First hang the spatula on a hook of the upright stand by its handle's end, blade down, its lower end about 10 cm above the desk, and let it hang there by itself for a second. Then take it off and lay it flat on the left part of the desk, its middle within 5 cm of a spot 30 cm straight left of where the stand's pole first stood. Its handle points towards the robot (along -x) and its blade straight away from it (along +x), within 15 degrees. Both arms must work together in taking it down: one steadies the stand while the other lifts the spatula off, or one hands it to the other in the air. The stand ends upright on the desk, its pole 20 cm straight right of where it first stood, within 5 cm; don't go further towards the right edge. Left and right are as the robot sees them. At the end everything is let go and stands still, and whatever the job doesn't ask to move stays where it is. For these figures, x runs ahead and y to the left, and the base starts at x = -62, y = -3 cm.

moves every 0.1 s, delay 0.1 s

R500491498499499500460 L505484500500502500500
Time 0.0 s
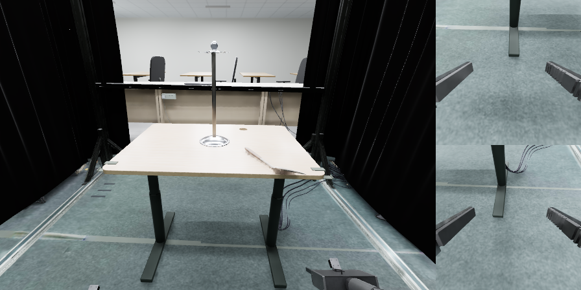C522 R596678384498566575600501501093e603639256 L405691370501565576600500499093e400642239 E500523

R501482495498499499460 L509466500501503500500
R501475494497499499471 L512455500502504500500
R501471493496498499484 L514449500502505500500
R501470493496498499494 L514447500502505500500
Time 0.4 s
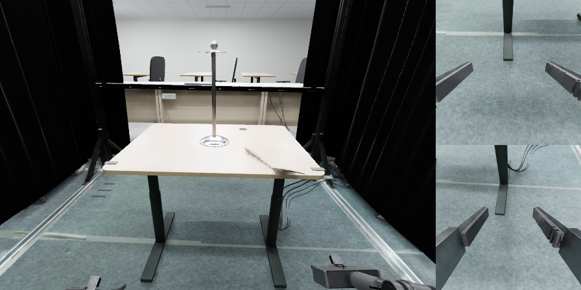C522 R595669382497570571600500504056e604638260 L412674369506564576600498493093e398642242 E500523

R501470494497499499500 L514447500502505500500
R501469494497499499500 L515446500502505500500
R501469493496498499500 L515446500502506500500
R501470494496498499500 L515446500502506500500
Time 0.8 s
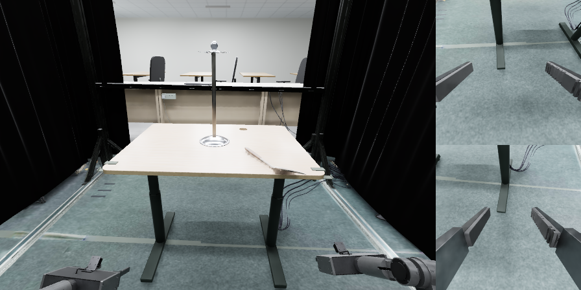C522 R595657379496574568600500506053e605636266 L418654368512563577599498486093e396641250 E500523

R500470494497498499500 L515445501502505500500
R500469493497498499500 L515445501502505500500
R501470493497498499500 L514446500502505500500
R501469494497498499500 L515445500502505500500
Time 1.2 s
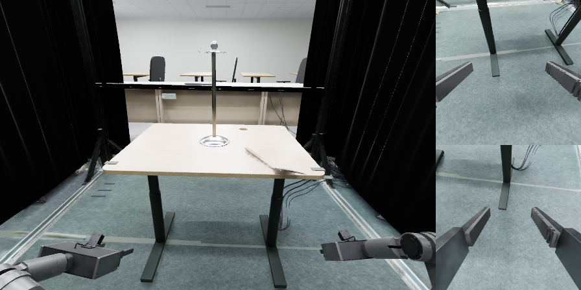C522 R595644376495577563600499509053e606631276 L425632368519562576597498478093e396636266 E500523

R501469494496498499500 L515444501502505500500
R500469494496498499500 L515445501502505500500
R500469494497498499500 L516444500503505500500
R500469494497498499500 L516445500503505499500
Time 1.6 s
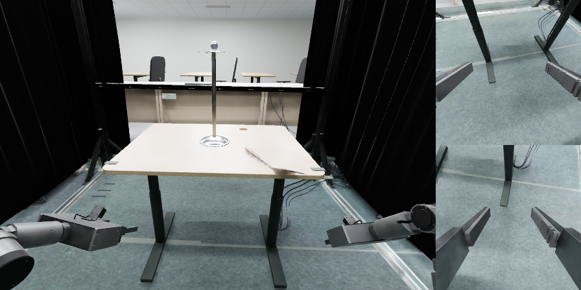C522 R595631373494581558599499512053e607623288 L432609368525561575595498470093e399625287 E500523

R501470494497498499500 L515445500502505499500
R501469494497498499500 L515444500502505500500
R500470494496498499500 L516444499503505500500e521454535
R500470494496498500500 L516444499503505499500e522453530
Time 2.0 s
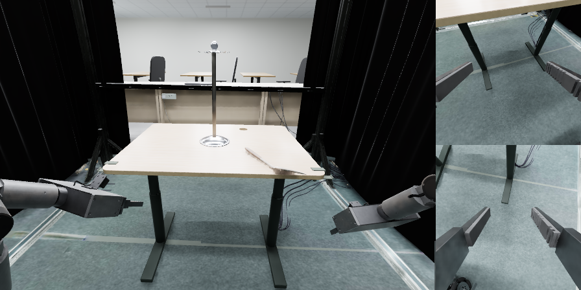C522 R594616370494585552599498515053e608611299 L441583367532559574592498462093e406605306 E500523

R500469494497498500500 L516445499502505499500
R500470494497498499500 L516445499502505499500
R500469494497498499500 L516445499502505499500
R500469494497498499500 L516445498502505500500
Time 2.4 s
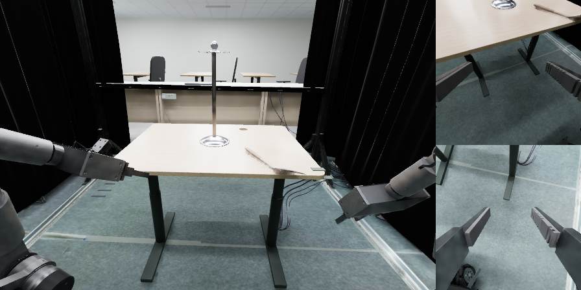C522 R594602367492588547598499518053e605599307 L448561367538558572589498454093e413584316 E500523

R500470494496499499500 L516445498503505500500
R499472494498499500500 L516445499503505499500
R496483495497499501500 L508467500501503499500
R500482496e485479500 L508466499501503499500
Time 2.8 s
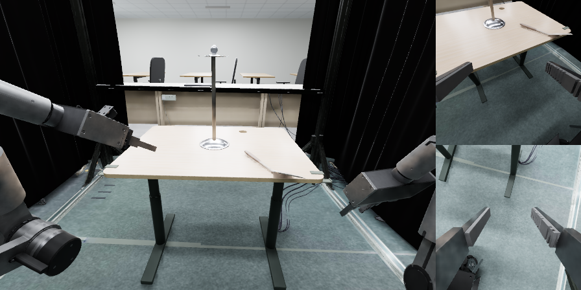C522 R592594369492589544598498520053e595591315 L452545370543556571586498449093e416570323 E500523

R501485497498499499500e486481500 L506475500
R499482496 L508466499502503500500
R500486498498499500500 L506476500
R501483497 L508467500502503499500
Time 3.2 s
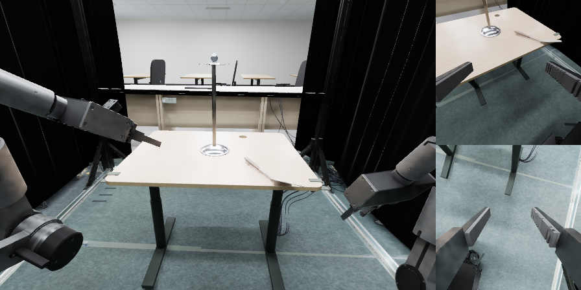C522 R594595368492591541598498522053e594590317 L458540371547554570584499445093e419565324 E500523

R501486497498499500500 L506475500
R501482496 L508466499501503500500
R501486498498499499500 L506476500
R501482497 L508466499502502499500
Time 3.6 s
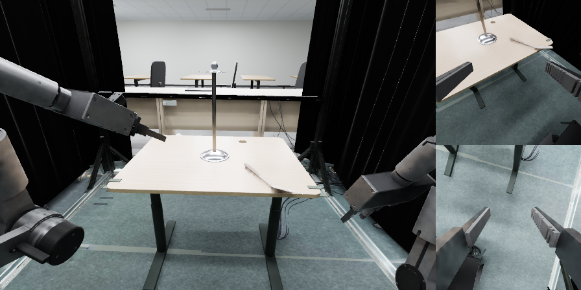C522 R593597363492592538597499523053e593591314 L462538367550554568581499441093e420564321 E500523

R501485497498499500500 L506475500
R500482496 L509468499503503498500
R501486498498499499500 L506475500501502500500
R501481497496498499500 L508468500503502499500
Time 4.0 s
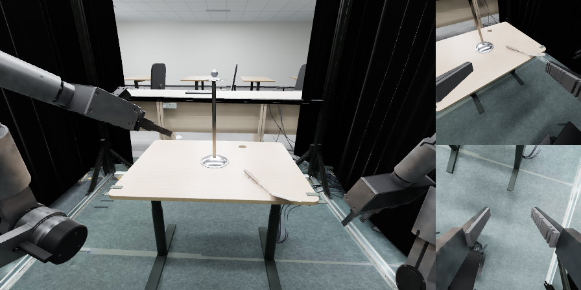C522 R592600360492593535597499525053e593592311 L464536364552553567580498440093e422564318 E500523

R501485497 L506474500500502500500
R501480497497499499500 L508469500502503499500
R500485498 L506472499500503500500
R500482497498499500500 L508468499502503498500
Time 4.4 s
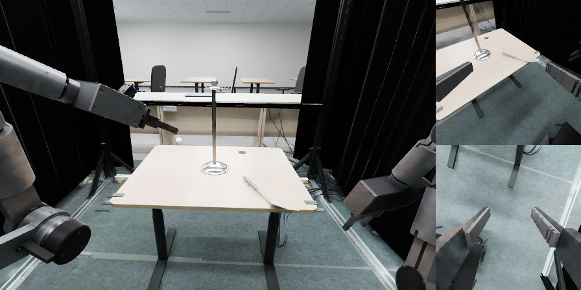C522 R597601357493595532597499525053e597591309 L473534364556551565576499435093e428562317 E500523

R501487497 L506472500500502501500
R501481497498499499500 L508469500502502499500
R501486496 L506472499499502501500
R501481496498499500500 L508469499502503499500
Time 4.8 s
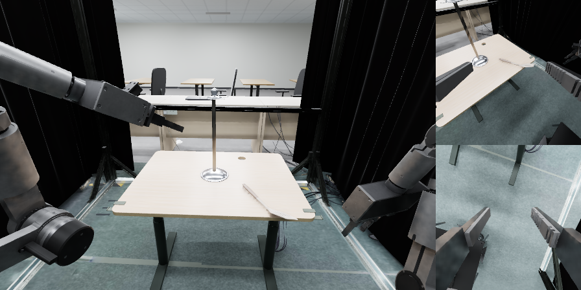C522 R589600358493596528596499528053e589589312 L469528365558550564574499433093e422558318 E500523

R501487497 L506472500499502501500
R501484498499499500500e495481496 L506472500501502500500
R501489498e494485494 L504476500499502502500
R500485497499500499500 L506473500500502500500
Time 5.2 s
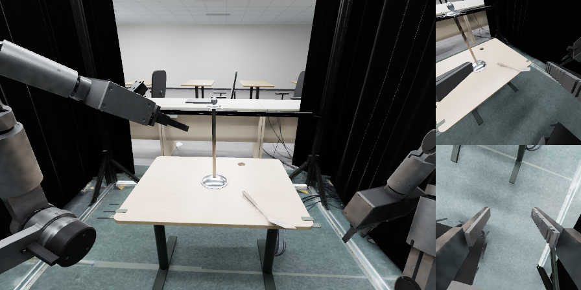C522 R591609357492596526596500528053e591597310 L474533366561549562572499430093e426563319 E500523

R500489497 L505477500499502501500
R501496500 L500490500
L498495500
L499497500
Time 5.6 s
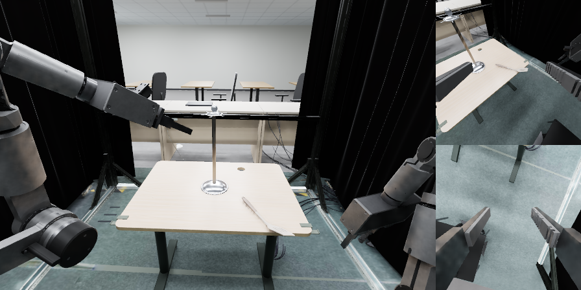C522 R594616354493597524596499528053e592603306 L478537363561551560570499429093e429566316 E500523

L499498501
L499498501
L499498501
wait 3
E500577
E500577
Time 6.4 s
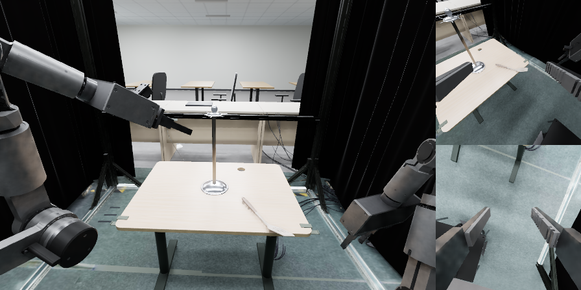C522 R596614355493597525596499528053e594601308 L480535365562551560570500428093e431564318 E500526

E500529
hold
hold
hold
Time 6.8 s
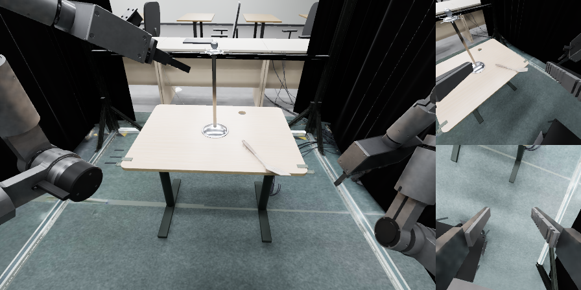C537 R594611352493597525596499528053e592597305 L479532362562551560570500428093e429560316 E500538

B504502501
B509505501
B513507500
B516509500
B516509500
B516509500
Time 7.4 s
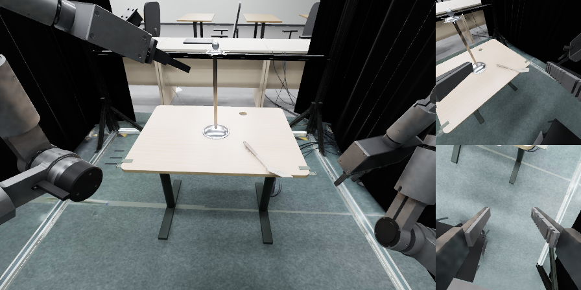C537 R593612355494597525596499527053e591598307 L478532366562551559569500427093e428561320 E500538

B516509500
B516509500
B516509500
B516509500
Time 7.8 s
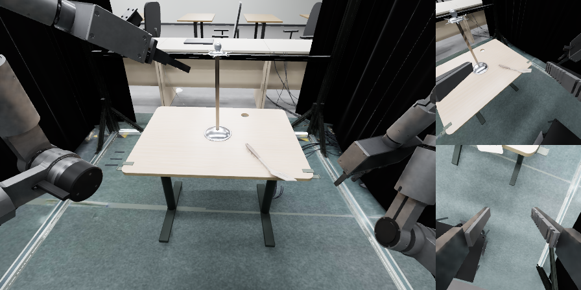C537 R592611355493597525596499529053e591598307 L477532363561551561571500429093e428561316 E500538

B515509500
B515509500
B516509500
B516509500
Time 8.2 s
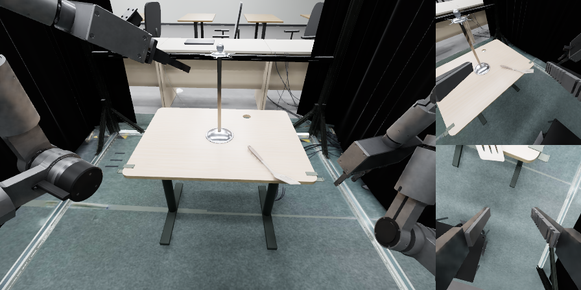C538 R592612355493597525596499528053e590598307 L476532364562551560570500428093e426561319 E500538

B516510500
B516510500
B516510500
B516509500
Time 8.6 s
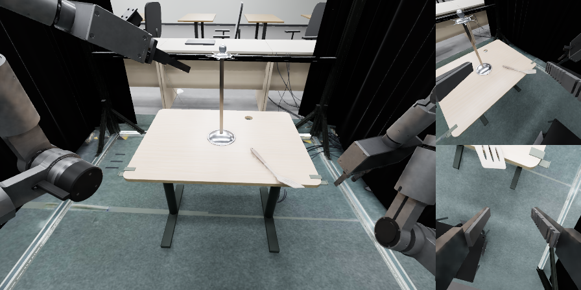C538 R595614357493597525596499528053e593600309 L480534367562551560570500428093e430563321 E500538

B516509500
B516509500
B515509500
B515509500
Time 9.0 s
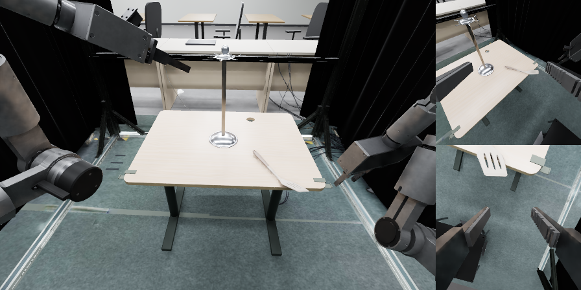C537 R595614356493597525596499528053e594600308 L480534365562551560570500428093e430563319 E500538

B515509500
B516509500
B516509500
B516509500
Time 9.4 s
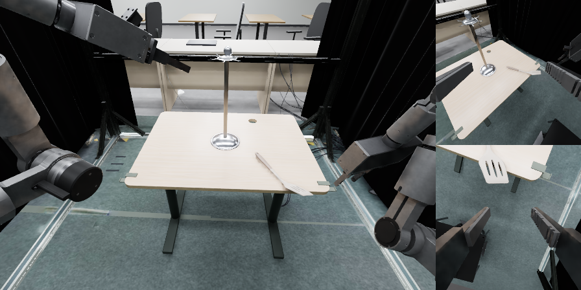C537 R595612354494597525596499528053e593599306 L480533364562551559569500428093e430561318 E500538

B516509500
B516509500
B516509500
B516509500
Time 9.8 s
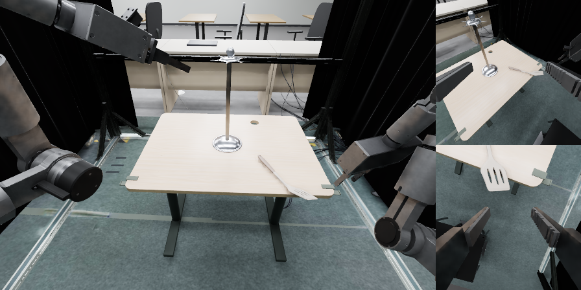C537 R592615350493597525596499529053e591601302 L476535358561551560570500429093e427564312 E500538

B516510500
B516510500
B516510500
B516509500
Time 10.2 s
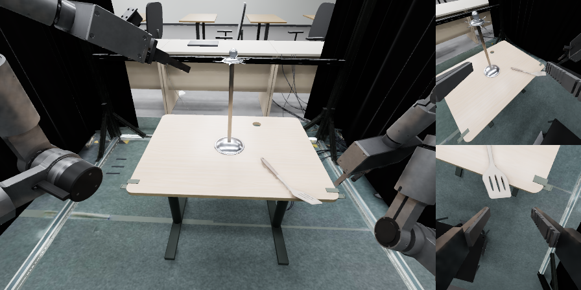C537 R591613353493597525596499529053e590599305 L476533362561551560570500429093e426562315 E500538

B515509500
B515509500
B515509500
B516509500
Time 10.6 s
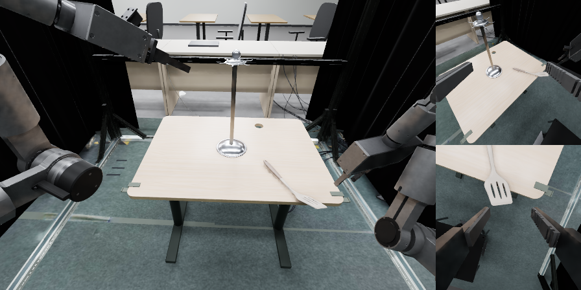C536 R591611356493597525596499528053e589597308 L476531365562551560570500428093e426560320 E500538

B516509500
B516509500
B516509500
B516509500
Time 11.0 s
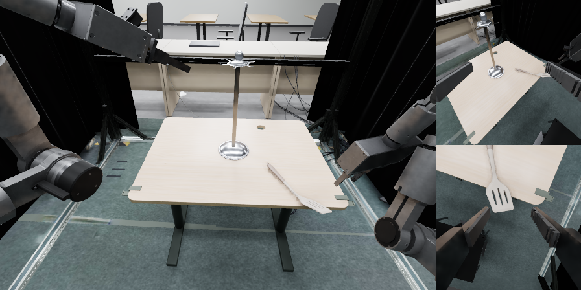C538 R595615354493597525596499528053e594601306 L480535363562551560570500428093e430564317 E500538

B516509500
B516509501
B516509501
B516509500
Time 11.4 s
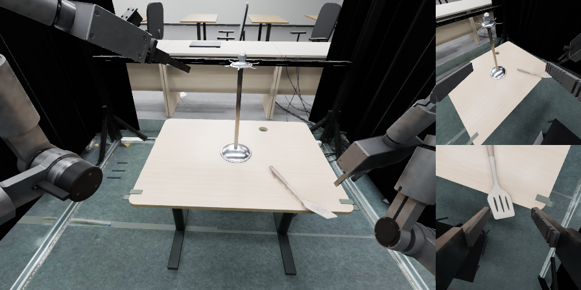C538 R590614357493597525596499528053e589601309 L475535365561551560570500429093e425564319 E500538

B516510500
B516510500
B516510500
B516509500
